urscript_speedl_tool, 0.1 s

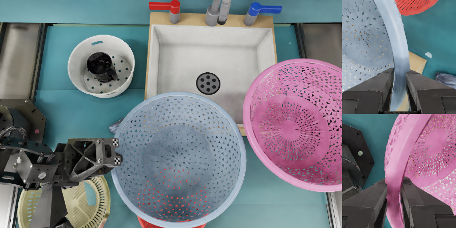R 387 439 77, -43 90 11, -86 -44 25, 7. L -109 467 35, 56 83 4, -81 56 -18, 9. Camera 677, 0 96 28, 100 0 0

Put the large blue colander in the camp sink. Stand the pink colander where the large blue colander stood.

speedl(in_tool([0.102, -0.069, 0.025, 0.01, 0.18, -0.37]), a=5) # right
rq_move(255) # right
speedl(in_tool([-0.127, -0.054, 0.006, -0.01, -0.23, -0.42]), a=5) # left
rq_move(255) # left
